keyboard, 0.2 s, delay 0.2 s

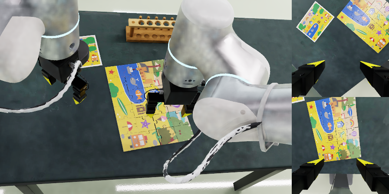R 168 722 361, 0 100 -1, 100 0 8, 84. L -117 698 399, 0 100 0, 81 0 -59, 83. Camera 850, 13 86 49, 99 -15 0

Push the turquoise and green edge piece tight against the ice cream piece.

esc
